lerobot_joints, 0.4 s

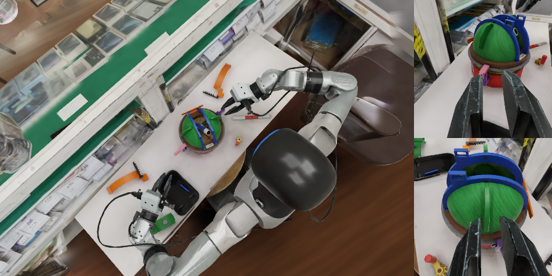R joints -28 -78 28 -28 61 20 35, 249 -76 157, 26 82 -51, 96 -29 1, 15. L joints -17 102 -69 0 -92 -57 -63, 214 201 157, 44 -88 -16, -89 -45 1, 14. Camera 82 155 919, 18 -16 -97, -67 -74 0
{"right_j1.pos": -27.7, "right_j2.pos": -78.2, "right_j3.pos": 27.8, "right_j4.pos": -27.7, "right_j5.pos": 60.5, "right_j6.pos": 20.2, "right_j7.pos": 35.3, "right_grip.pos": 18, "left_j1.pos": -16.6, "left_j2.pos": 102.5, "left_j3.pos": -69.3, "left_j4.pos": -0.3, "left_j5.pos": -92.3, "left_j6.pos": -56.9, "left_j7.pos": -63.0, "left_grip.pos": 18}

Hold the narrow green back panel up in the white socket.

{"right_j1.pos": -28.1, "right_j2.pos": -77.9, "right_j3.pos": 27.8, "right_j4.pos": -27.4, "right_j5.pos": 60.5, "right_j6.pos": 20.0, "right_j7.pos": 35.9, "right_grip.pos": 18, "left_j1.pos": -15.3, "left_j2.pos": 103.3, "left_j3.pos": -69.7, "left_j4.pos": 0.8, "left_j5.pos": -95.9, "left_j6.pos": -58.6, "left_j7.pos": -67.1, "left_grip.pos": 33}
